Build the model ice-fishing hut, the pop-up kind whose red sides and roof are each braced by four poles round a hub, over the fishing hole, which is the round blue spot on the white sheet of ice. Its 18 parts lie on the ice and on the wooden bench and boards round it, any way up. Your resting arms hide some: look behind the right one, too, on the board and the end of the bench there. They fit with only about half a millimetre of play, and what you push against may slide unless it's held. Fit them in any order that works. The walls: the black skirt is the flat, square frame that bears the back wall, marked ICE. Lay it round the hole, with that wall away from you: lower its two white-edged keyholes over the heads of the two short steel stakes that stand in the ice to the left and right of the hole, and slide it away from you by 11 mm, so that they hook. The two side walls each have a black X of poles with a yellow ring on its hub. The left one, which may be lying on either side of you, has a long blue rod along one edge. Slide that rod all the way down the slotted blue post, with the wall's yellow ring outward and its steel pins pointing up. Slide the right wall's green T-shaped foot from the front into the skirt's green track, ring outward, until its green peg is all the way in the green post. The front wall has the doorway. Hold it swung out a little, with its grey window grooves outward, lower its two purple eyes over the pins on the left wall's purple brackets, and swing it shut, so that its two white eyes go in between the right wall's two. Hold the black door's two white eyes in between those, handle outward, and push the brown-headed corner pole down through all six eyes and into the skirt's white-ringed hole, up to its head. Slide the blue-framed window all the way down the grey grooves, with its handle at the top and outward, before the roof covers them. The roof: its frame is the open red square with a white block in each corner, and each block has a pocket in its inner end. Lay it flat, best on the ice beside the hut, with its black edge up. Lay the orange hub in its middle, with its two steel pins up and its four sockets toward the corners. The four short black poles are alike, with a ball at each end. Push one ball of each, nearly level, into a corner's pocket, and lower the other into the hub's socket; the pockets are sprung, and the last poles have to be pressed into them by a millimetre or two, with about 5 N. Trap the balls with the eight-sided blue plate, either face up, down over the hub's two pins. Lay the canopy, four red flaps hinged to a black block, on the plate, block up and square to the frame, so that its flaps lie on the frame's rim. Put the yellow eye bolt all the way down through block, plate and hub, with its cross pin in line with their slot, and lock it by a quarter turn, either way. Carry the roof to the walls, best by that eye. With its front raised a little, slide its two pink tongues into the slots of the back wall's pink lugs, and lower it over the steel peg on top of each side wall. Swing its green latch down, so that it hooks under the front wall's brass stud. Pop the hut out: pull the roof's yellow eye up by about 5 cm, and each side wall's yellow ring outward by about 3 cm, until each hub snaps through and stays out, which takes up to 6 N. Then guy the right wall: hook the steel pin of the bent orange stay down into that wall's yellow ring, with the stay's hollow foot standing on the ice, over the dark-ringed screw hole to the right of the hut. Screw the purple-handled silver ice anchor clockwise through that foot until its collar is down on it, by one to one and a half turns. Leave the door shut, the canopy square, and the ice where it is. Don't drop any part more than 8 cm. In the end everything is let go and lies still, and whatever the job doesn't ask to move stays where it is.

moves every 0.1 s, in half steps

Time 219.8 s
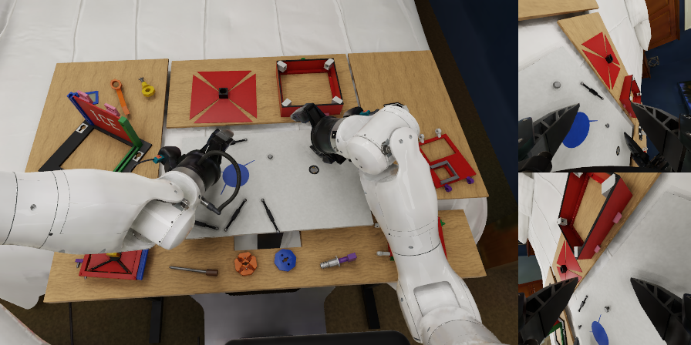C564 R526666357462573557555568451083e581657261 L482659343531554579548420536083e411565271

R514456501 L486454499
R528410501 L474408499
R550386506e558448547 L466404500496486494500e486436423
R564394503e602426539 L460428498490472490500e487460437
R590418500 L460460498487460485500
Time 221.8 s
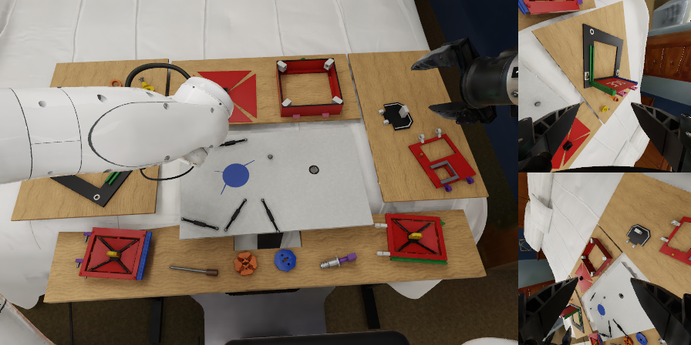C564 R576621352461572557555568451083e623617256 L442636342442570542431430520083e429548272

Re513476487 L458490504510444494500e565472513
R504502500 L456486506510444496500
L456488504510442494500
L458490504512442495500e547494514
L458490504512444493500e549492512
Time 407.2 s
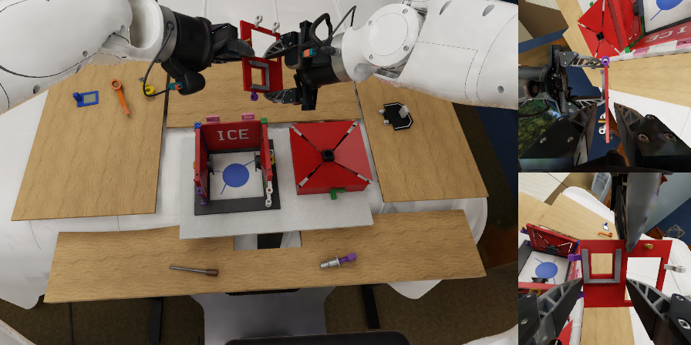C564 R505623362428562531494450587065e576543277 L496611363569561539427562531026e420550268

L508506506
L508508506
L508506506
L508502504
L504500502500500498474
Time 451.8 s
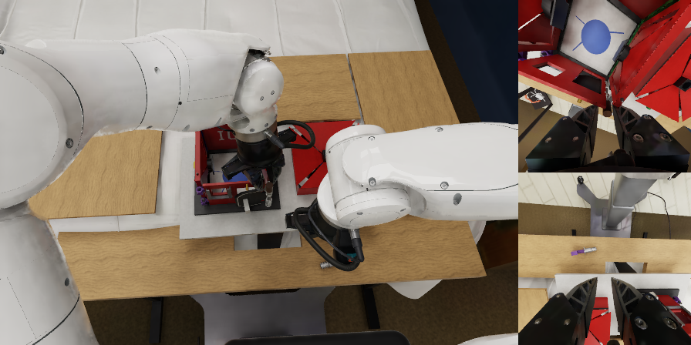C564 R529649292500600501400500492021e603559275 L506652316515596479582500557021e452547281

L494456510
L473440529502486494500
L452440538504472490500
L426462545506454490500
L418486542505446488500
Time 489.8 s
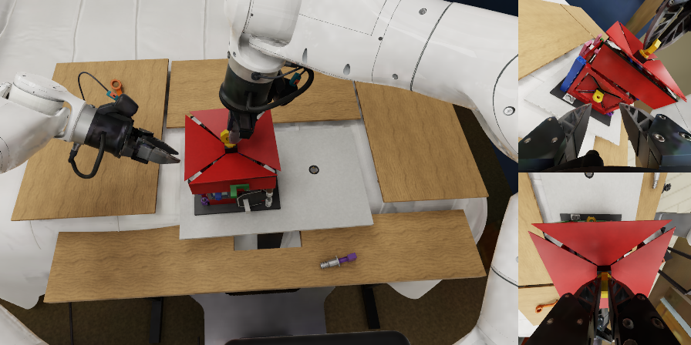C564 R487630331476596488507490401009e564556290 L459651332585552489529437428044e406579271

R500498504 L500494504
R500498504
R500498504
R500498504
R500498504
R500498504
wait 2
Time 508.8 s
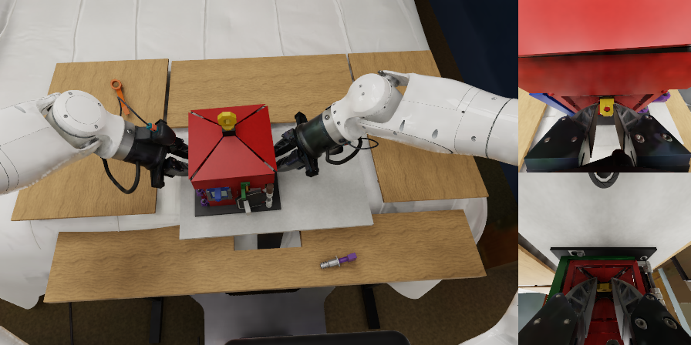C564 R508662336430572494508499400022e598579289 L468663333571571505508500400022e403574266

R522498507 L478500503
R514498507 L484500503
R512498507 L486500505
R512498507 L484500505
R514498507 L484500503
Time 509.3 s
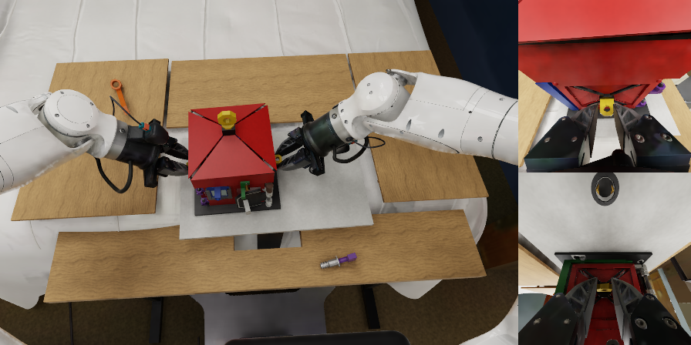C564 R511662337430572494508499400022e599579288 L465663333571571505508500400022e403574265

R512498505 L484500503
R514498505 L484500503
R514498507 L484500505
R508498506 L490500504
R502498504 L494500504
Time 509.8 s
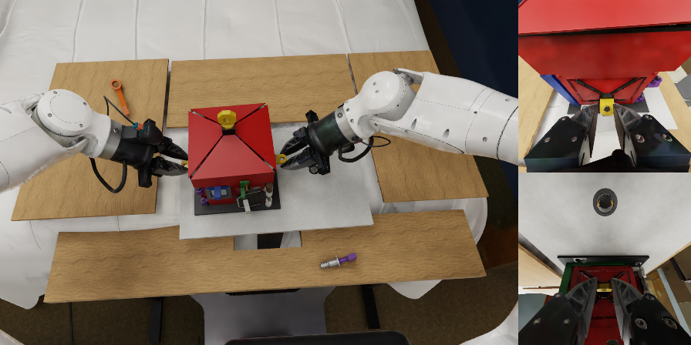C564 R513662337431572493508499400022e600579288 L462663333571571505508499400022e402575264

R500498504 L496500504
R500498504 L498500504
R500498504 L498500504
R500498504 L498500504
R500498504 L498500504
L498500504
L498500504
L498500504
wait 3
R500498502502500502514 L498500502500498500514
R500498502502500500513 L498500502500498500513
R502502502500500500511 L498500502500498500511
R504512492
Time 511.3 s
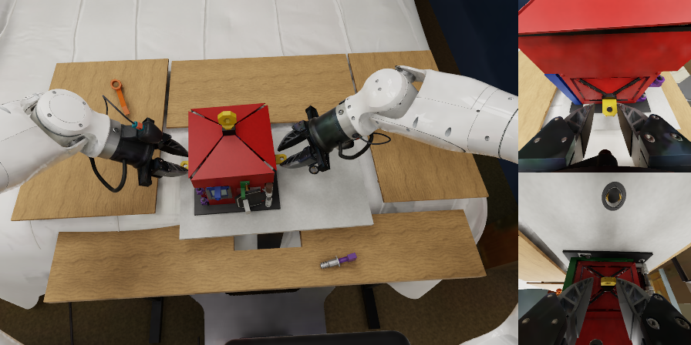C564 R513660339429570495509502400034e601579287 L462663334570571507509500400033e402575264

R504514492
R504514492
R504514492
R512506493 L492492496
R522496493 L484482495
R542474496 L464464496
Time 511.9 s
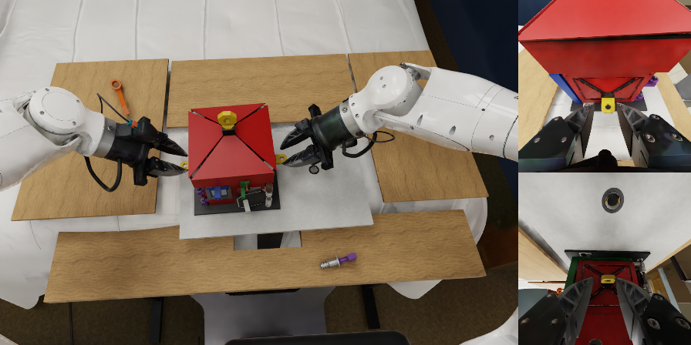C564 R514659339429570495509502400035e601579287 L460661333571570506509500400033e402574263

R556460497 L448450496
R538476498 L464468500
R516500497 L488492501
R506512490
R504512490
R504512490
R504512490
R504512492
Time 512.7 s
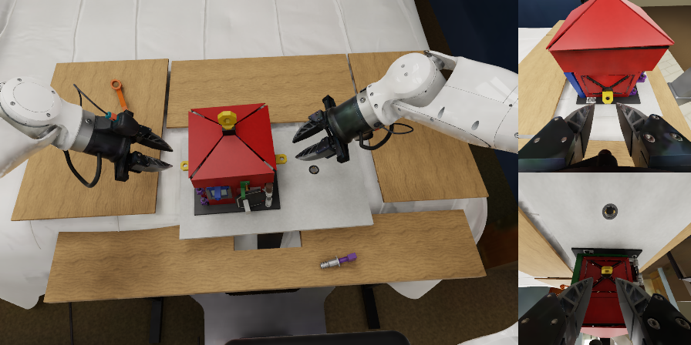C564 R520653339429570495508502400035e605576283 L454654333571571506509500400033e400573259

R506512492
R504510494
R504510494
R504508494
R502508494
R502508494
R502508494
R502508494
R502508494
R502506496
R502504498
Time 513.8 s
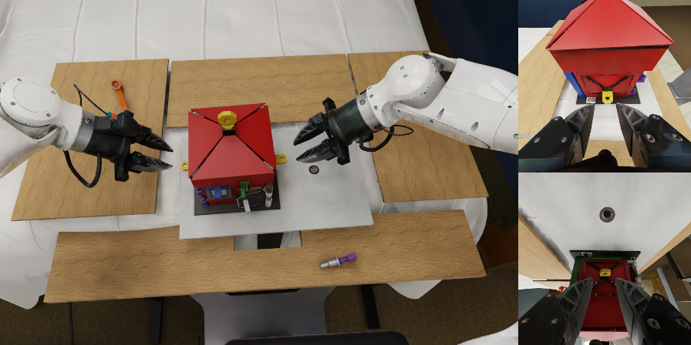C564 R521654339430571494509501400035e605576283 L454655333570571506509500400033e399574258

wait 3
R497464522512492499500 L487504519504478498500
R494428544524484499500 L472508537508454496500
R489400560532482502500 L468508537508446492500
R489402560532482502500 L474506537508446492500
R489402558532480502500 L472506537508446494500
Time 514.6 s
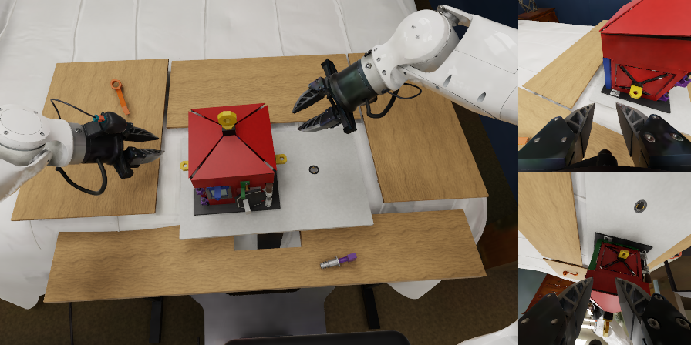C564 R520636349430572499523521405035e601571284 L446657343563567541550506413033e394578248

R489404558532480502500 L474506535508448494500
R489404558532482500506 L474508535508448492500
R489404558532482500506 L472508535508446492500
R489402558532482502500 L472510535506446494500
R489404558530482501500 L474508535508448494500
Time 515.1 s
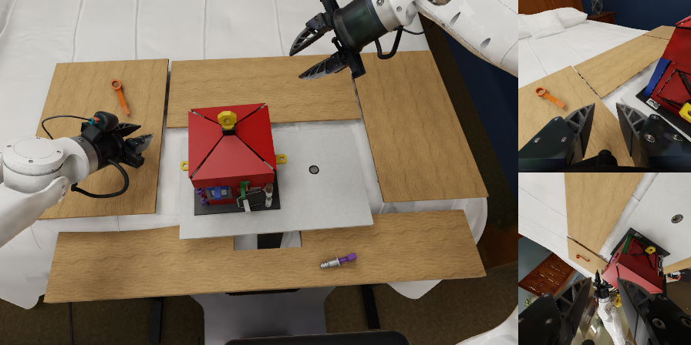C564 R518615362430571506537544418040e593566287 L437659353540560570583508445033e391584240

R492442534518490501500 L474508535508448494500
R493480514506498502500 L474508535508448492500
L474506537508448494500
L472510537508448494500
R496498498 L474510537508448494500
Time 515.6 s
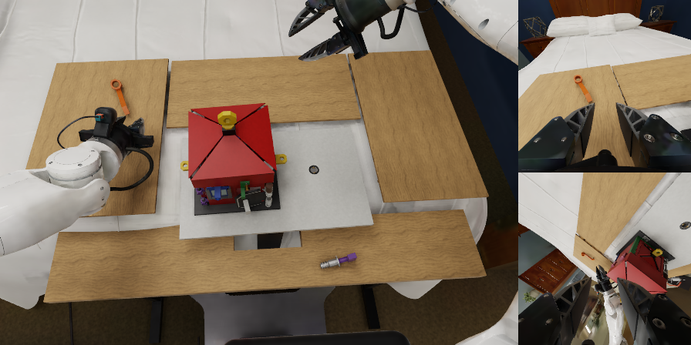C564 R517608366429570508540550423040e589565289 L427661364499551586600506498033e395583253

R498496498 L470512537508448494500
L470508539508448494500
L468508539508446494500
L465516552508458496500
L463526564504470498500e541538558
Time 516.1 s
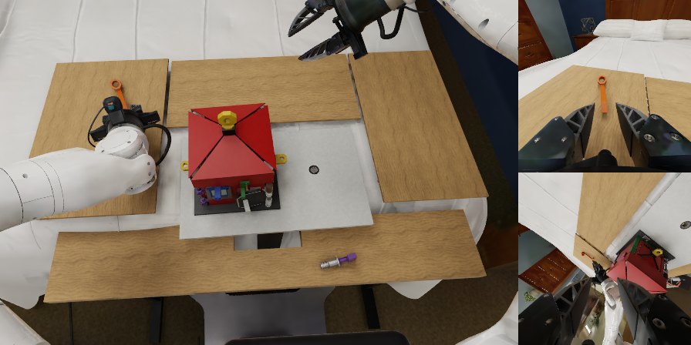C564 R517608366429570508541550423040e589565289 L419665375464546581592500540033e405585271

L470516539502484500500e521528529
L489502514
hold
hold
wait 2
L493508514
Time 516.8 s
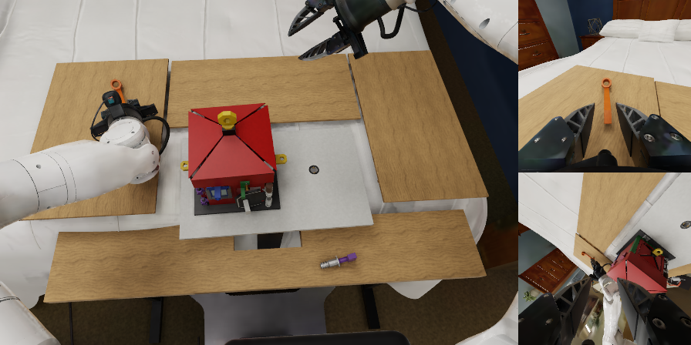C564 R517608366429570508540550423040e589565289 L416666379461546580590500544033e407588274

L487514525
L489512523
L491510520
L493510518
L493506516
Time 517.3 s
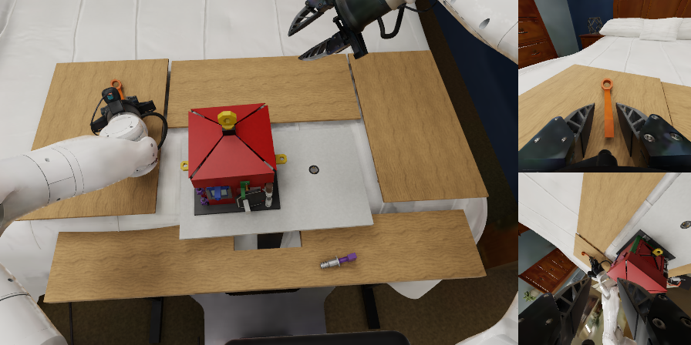C564 R517608366429570508540550423040e589565289 L413669384461546580590500544033e409591277

L495504512
L498504510
L498504508
L498504510
L497506512
